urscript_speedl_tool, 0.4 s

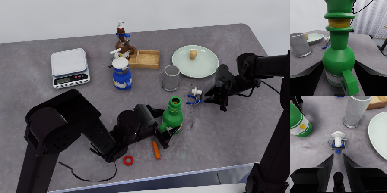R 233 680 509, -60 78 16, 26 0 97, 28. L 87 664 402, 86 20 47, 48 -1 -88, 70. Camera 717, 0 80 60, 100 0 0

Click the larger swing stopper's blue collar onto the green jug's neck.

speedl(in_tool([0.001, 0.000, -0.001, 0.00, 0.00, 0.00]), a=5) # right
rq_move(174) # right
speedl(in_tool([0.000, 0.000, 0.000, 0.00, 0.00, 0.00]), a=5) # left
rq_move(172) # left
